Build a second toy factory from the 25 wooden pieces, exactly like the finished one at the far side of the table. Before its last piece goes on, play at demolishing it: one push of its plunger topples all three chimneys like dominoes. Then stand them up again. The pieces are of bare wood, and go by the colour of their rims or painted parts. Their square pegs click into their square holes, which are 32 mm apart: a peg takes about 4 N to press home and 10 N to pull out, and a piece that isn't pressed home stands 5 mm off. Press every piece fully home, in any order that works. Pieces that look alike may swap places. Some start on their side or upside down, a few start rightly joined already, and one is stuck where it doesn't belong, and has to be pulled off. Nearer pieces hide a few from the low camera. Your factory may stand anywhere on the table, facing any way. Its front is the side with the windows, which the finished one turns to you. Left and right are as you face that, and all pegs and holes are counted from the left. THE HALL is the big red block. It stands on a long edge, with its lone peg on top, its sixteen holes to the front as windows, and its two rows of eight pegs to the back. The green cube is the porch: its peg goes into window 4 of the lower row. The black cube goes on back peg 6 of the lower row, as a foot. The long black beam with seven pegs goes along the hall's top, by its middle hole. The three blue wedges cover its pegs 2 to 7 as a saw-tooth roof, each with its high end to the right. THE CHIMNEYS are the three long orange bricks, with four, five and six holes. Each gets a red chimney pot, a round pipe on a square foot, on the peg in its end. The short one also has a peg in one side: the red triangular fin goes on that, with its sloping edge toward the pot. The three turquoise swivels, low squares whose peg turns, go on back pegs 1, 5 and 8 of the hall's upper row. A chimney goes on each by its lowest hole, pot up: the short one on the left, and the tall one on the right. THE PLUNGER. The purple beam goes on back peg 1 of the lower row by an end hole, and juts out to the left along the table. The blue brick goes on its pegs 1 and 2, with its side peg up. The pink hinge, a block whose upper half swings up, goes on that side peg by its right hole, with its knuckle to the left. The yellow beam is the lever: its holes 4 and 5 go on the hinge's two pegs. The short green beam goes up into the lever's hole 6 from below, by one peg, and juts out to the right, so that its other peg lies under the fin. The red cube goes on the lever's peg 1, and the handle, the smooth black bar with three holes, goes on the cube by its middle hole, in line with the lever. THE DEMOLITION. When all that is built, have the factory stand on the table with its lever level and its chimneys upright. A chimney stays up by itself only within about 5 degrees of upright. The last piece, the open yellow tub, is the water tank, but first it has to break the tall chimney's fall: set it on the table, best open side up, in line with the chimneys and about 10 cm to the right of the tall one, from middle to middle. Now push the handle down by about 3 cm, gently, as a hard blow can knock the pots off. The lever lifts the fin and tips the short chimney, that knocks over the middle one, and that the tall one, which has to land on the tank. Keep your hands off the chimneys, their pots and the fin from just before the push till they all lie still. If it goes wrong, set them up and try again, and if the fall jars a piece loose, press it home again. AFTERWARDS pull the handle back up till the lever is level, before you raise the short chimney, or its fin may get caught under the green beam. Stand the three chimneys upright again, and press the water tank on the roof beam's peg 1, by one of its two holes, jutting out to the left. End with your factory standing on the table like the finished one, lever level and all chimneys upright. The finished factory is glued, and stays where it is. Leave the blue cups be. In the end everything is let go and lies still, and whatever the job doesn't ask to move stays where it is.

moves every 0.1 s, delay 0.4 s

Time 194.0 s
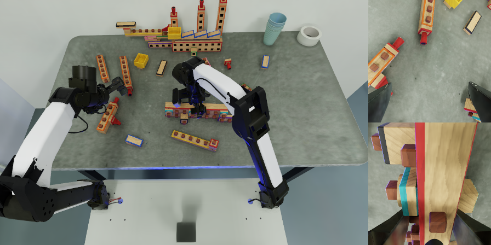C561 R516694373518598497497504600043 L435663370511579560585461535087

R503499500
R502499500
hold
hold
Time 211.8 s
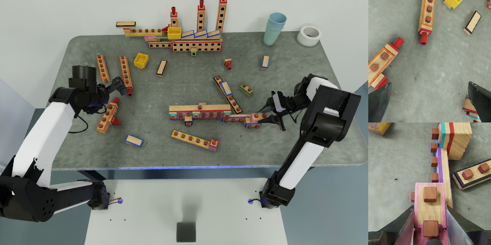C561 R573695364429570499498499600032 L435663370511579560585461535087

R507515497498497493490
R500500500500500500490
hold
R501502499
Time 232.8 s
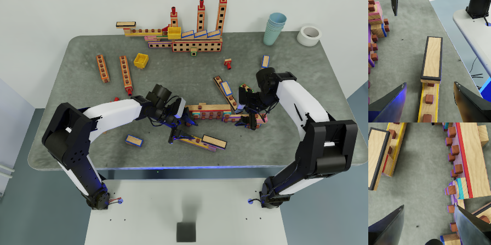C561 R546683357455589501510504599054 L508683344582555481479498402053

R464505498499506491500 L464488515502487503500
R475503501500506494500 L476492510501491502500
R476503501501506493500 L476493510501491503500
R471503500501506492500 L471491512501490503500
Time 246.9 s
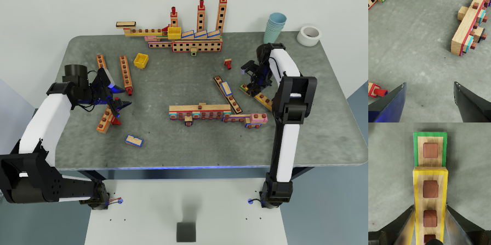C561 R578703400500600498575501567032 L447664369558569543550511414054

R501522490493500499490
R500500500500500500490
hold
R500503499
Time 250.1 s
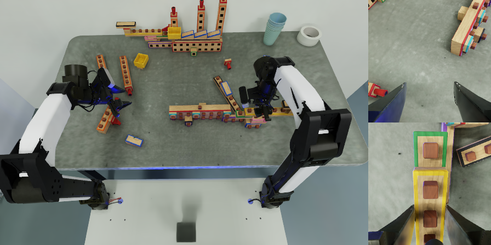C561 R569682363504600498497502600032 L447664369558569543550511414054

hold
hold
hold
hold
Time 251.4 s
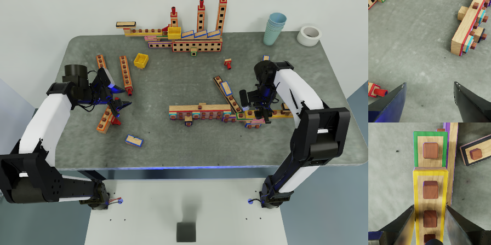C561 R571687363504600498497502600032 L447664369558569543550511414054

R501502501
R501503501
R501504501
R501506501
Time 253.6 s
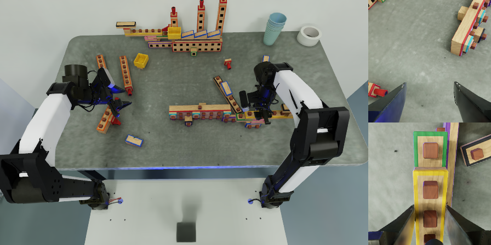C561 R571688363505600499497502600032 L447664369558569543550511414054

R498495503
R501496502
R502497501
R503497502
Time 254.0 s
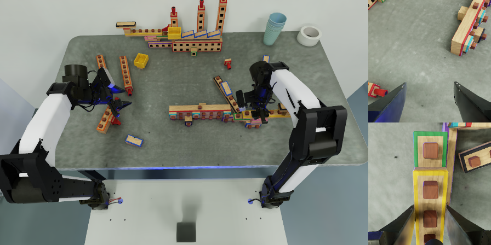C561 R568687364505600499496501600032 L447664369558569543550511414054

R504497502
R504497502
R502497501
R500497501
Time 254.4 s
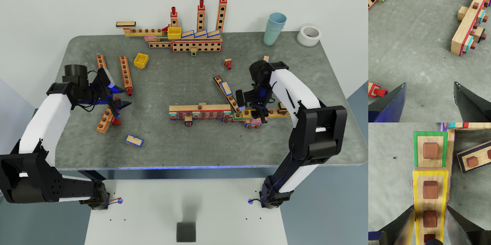C561 R568687364505600499497501600032 L447664369558569543550511414054

R500497501
R500497501
R500497501
R500497501
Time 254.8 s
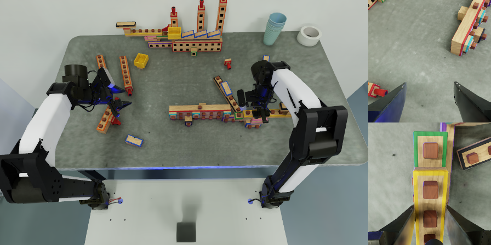C561 R569687364505600499497501600032 L447664369558569543550511414054

R500497501
R500498501
hold
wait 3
R501501499
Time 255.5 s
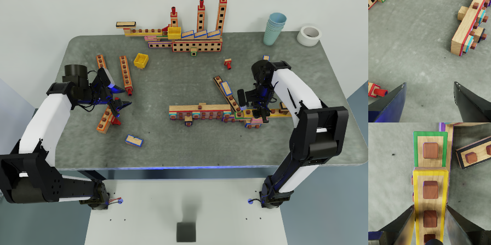C561 R569687365505600500497500600032 L447664369558569543550511414054

R501501499
R501502499
R501503498
R502504497
R502503497
R502503498
R501503498
R501504498
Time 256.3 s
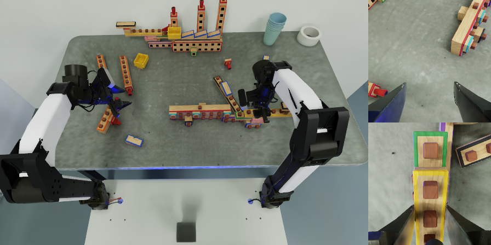C561 R570686364505600500497500600032 L447664369558569543550511414054

R501503498
R501503498
R501503498
R500503498
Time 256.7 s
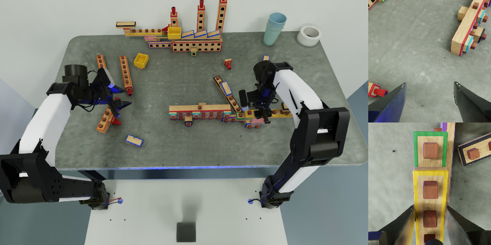C561 R571687364505600500497500600032 L447664369558569543550511414054

R500503498
R499502498
R499504498
R499505499
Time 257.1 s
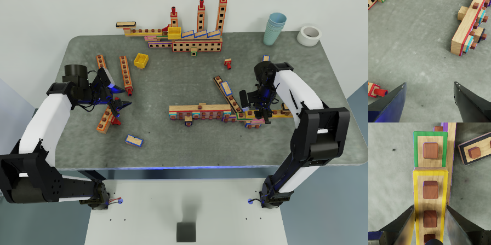C561 R571687364505600500497500600032 L447664369558569543550511414054

R500505499
R499506499
R500500500
hold
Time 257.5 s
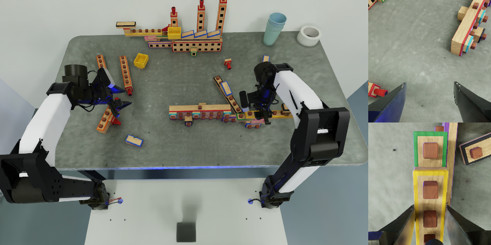C561 R571688364505600500497500600032 L447664369558569543550511414054

hold
hold
hold
hold
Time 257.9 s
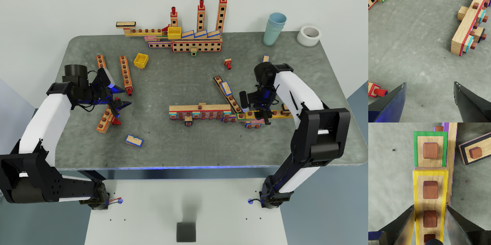C561 R571688364505600500497500600032 L447664369558569543550511414054

hold
hold
R500498499
R499494499
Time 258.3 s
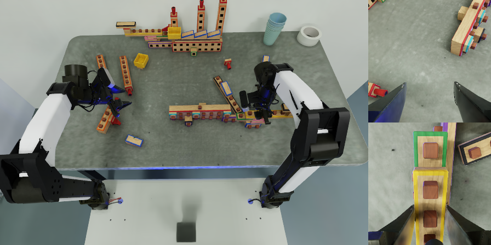C561 R571688364505600500497500600032 L447664369558569543550511414054

R495494499
R492496499
R490498499
R491498500
R493499500
R497500500
R501500499
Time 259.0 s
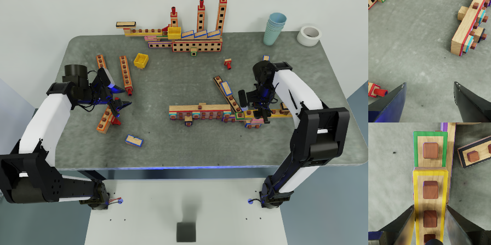C561 R570687364505600500496500600032 L447664369558569543550511414054

R502500500
R503499500
R503499500
R503500500
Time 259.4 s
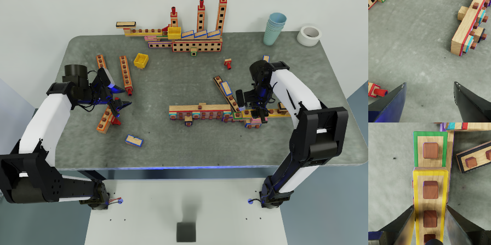C561 R568687364505600500496500600032 L447664369558569543550511414054

R502500499
hold
hold
hold
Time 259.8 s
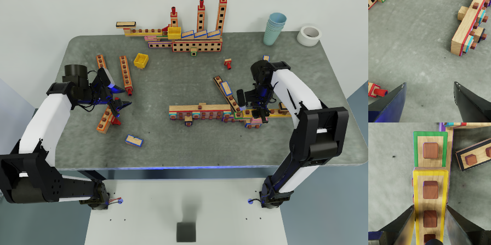C561 R569687364505600500497500600032 L447664369558569543550511414054

R501500499
R502501500
R502501500
R502501500
R502501500
R502502500
R501502500
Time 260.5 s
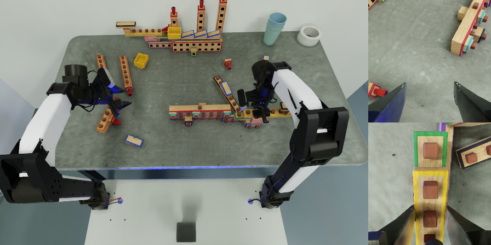C561 R569687364505600500497500600032 L447664369558569543550511414054

R501502500
R502502500
R502502500
R502502500
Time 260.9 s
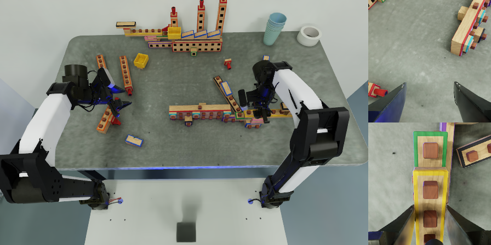C561 R570687364505600500497500600032 L447664369558569543550511414054

R502503500
R501502499
R500502499
hold
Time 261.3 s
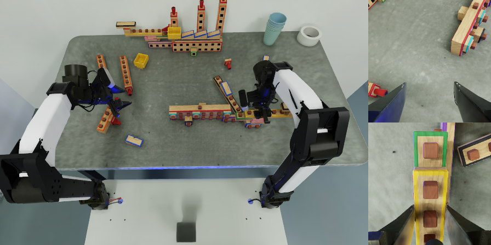C561 R571687364505600500497500600032 L447664369558569543550511414054

hold
R500502500
R500504500
R500504500
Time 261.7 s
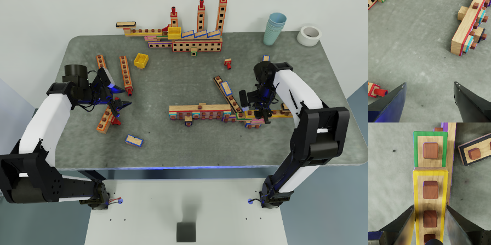C561 R571687364505600500497501600032 L447664369558569543550511414054

R500504500
R500500500
hold
hold
hold
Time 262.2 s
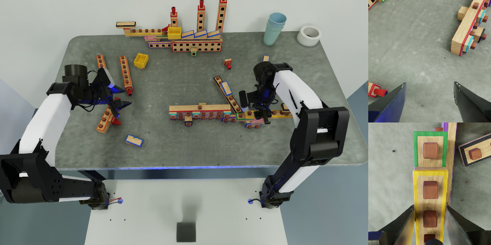C561 R571688364505600500497500600032 L447664369558569543550511414054

R500497500
R500494500
R496494501
R492497500
R490498501
R491499501
R495498501
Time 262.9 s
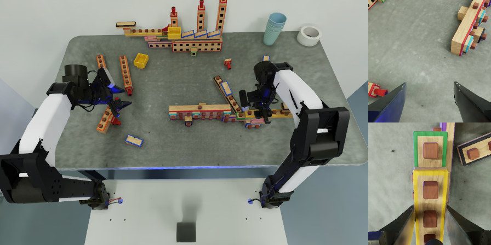C561 R571687364505600500497500600032 L447664369558569543550511414054

R499498500
R502499500
R503499500
R504499501
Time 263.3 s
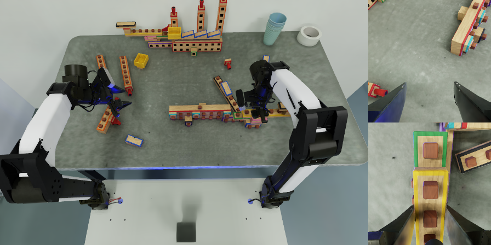C561 R568687365505600500496500600032 L447664369558569543550511414054

R504499500
R504499500
R502499500
hold
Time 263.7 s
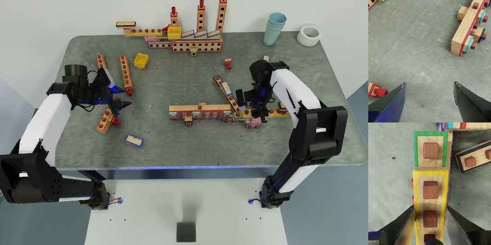C561 R568687365505600500497500600032 L447664369558569543550511414054

hold
hold
R501499500
R502500500
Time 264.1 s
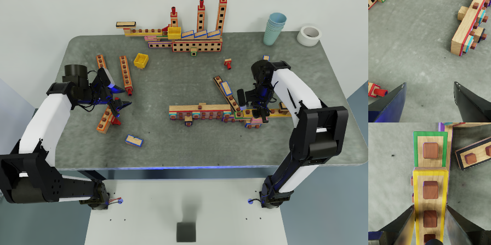C561 R569687365505600500497500600032 L447664369558569543550511414054

R503500500
R503500499
R502500499
R502501499
R502501499
R503501499499500500490
R503501499
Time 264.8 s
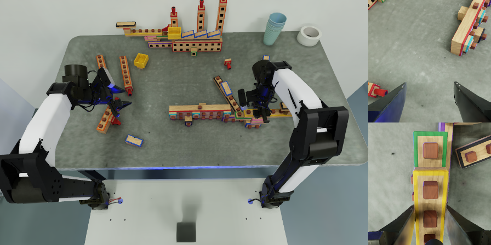C561 R570687365505600500497500600032 L447664369558569543550511414054

R502501499
hold
hold
R500502500
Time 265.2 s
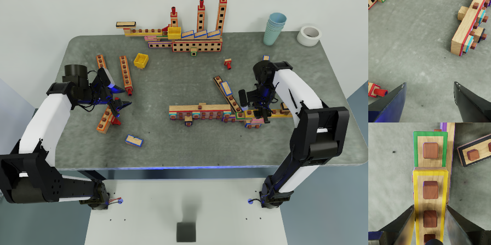C561 R571687364505600500497501600032 L447664369558569543550511414054

hold
R500503500
R500503500
R500504500
R500504500
R500504499
R500505499
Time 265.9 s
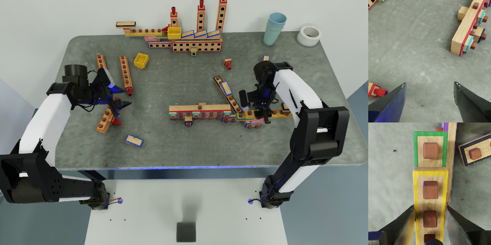C561 R571687364505600499497501600032 L447664369558569543550511414054

R500500500
hold
hold
hold
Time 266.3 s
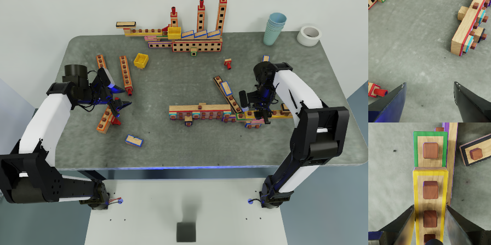C561 R571688364505600499497501600032 L447664369558569543550511414054

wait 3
R500498499
R500494499
R496495501
R492496502
R490498501
R491498501
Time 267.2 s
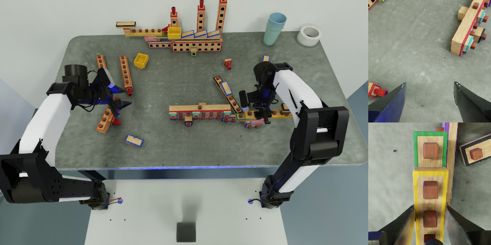C561 R571688364505600499497501600032 L447664369558569543550511414054

R494498501
R498498500
R500498500
R502498500
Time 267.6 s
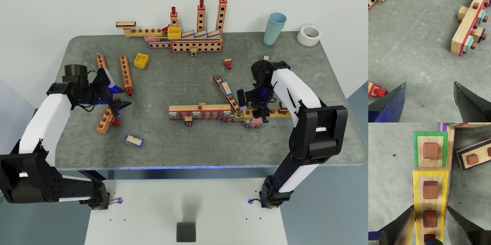C561 R569687365505600499496501600032 L447664369558569543550511414054

R503498500
R503498500
R503498500
R502498500
R501498500
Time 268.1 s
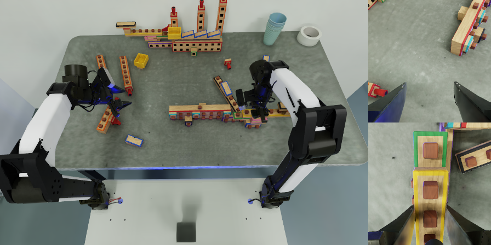C561 R568687365505600499497501600032 L447664369558569543550511414054

R500498500
R500498500
R500498500
hold
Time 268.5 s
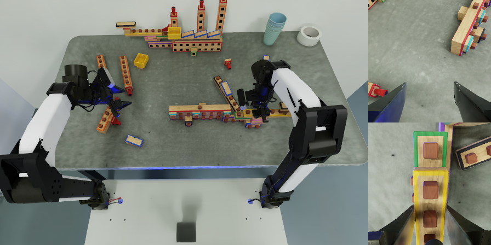C561 R569687365505600499497501600032 L447664369558569543550511414054

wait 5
R500500499
R501501499
R502501499
R502502499
R502503499
R502503499
R503503499
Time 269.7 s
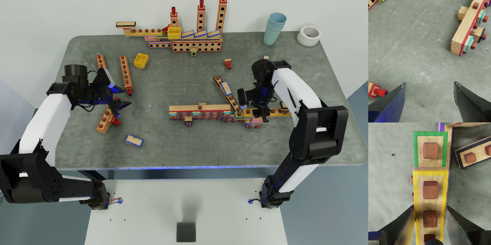C561 R569686365505600500497501600032 L447664369558569543550511414054

R503503499
R502503499
R502502499
R502502499
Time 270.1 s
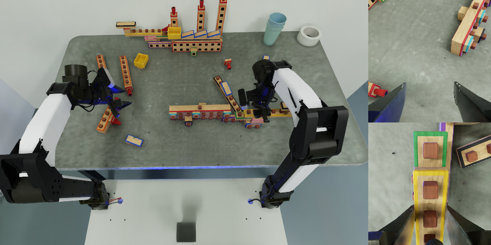C561 R570687365505600499497501600032 L447664369558569543550511414054

R502503499
R501503499
R501503499
R501502499
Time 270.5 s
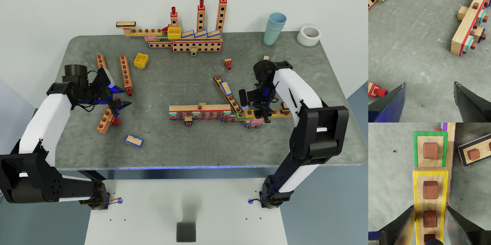C561 R571687364505600499497502600032 L447664369558569543550511414054

R501502499
R500503500
R500505500
R500505500
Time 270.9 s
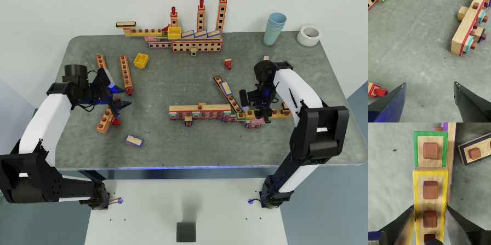C561 R571687364505600499497502600032 L447664369558569543550511414054

R500506499
R500506499
R500506498
R500504499
R500502499
